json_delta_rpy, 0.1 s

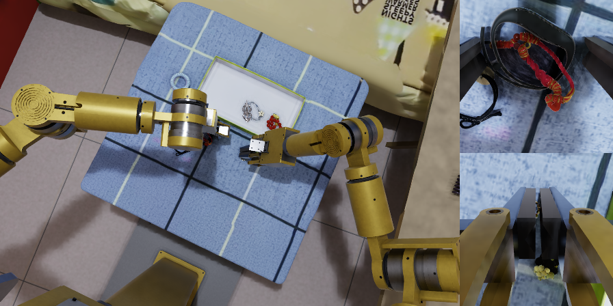R 456 -50 19, -11 40 -91, 96 26 0, 3. L 460 77 11, 3 1 -100, 30 -95 0, 72. Camera 299 -74 1057, 13 6 -99, 42 -91 0

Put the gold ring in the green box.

{"right": {"grip": 0.00}, "left": {"position": {"x": 0.0, "y": 0.3, "z": 6.9}, "rotation": {"roll": 0.1, "pitch": 0.0, "yaw": -0.1}, "grip": 0.81}}
